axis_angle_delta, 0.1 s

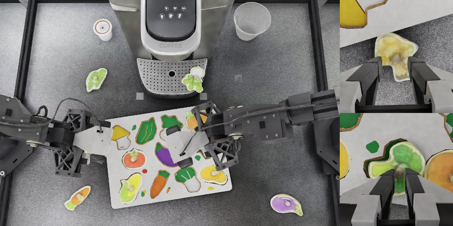R -16 -76 31, -1 16 -99, 93 38 5, 10. L -31 206 27, -3 -24 -97, -99 11 0, 28. Camera -138 -1 792, 25 1 -97, 0 -100 -1

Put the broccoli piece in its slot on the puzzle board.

right position: -0.2 -0.1 -0.2; rotation: -0.37 -0.06 0.93 0.7; gripper: 0.0
left position: -0.1 0.1 -0.6; rotation: 0.28 -0.09 -0.96 0.4; gripper: 2.8
